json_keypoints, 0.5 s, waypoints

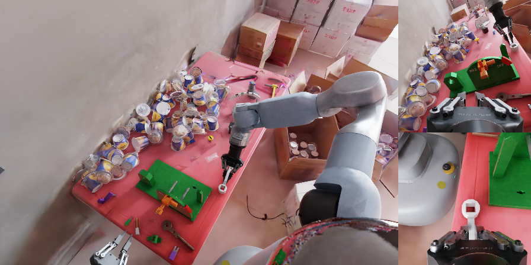R 290 -340 21, -10 52 -85, 98 17 -1, 12. L 411 49 198, 29 -81 -51, -90 -6 -43, 18. Camera 149 61 906, 34 -50 -80, -82 -57 0
{"right": {"points": [301.2, -403.3, 122.6, 273.8, -343.2, 21.1, 305.6, -337.6, 21.0]}, "left": {"points": [376.0, 146.0, 258.3, 393.9, 47.7, 189.3, 428.7, 49.9, 205.8]}}

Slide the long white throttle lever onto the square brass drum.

{"right": {"points": [262.8, -395.0, 226.2, 287.7, -367.0, 111.8, 305.2, -360.6, 118.9]}, "left": {"points": [376.0, 146.0, 258.3, 393.6, 47.6, 189.1, 429.0, 50.0, 205.9]}}
